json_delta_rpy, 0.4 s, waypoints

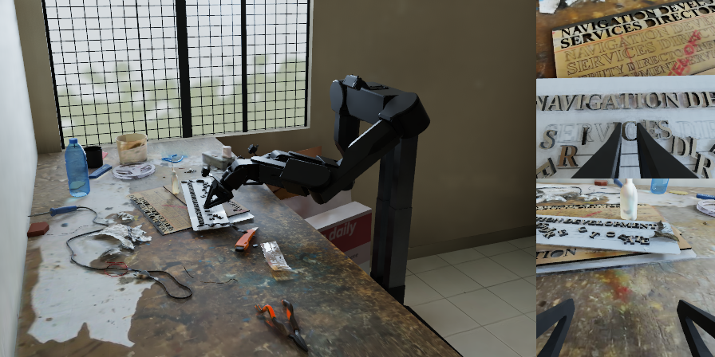R 441 -244 43, 93 -1 -37, -1 -100 1, 99. L 633 -32 40, 68 -11 -72, -14 -99 1, 14. Camera 1046 1679 777, -33 -88 -34, -94 35 0

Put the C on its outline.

{"left": {"position": {"x": -0.8, "y": -2.2, "z": -0.6}, "rotation": {"roll": -0.1, "pitch": 0.3, "yaw": -0.3}, "grip": 0.11}}
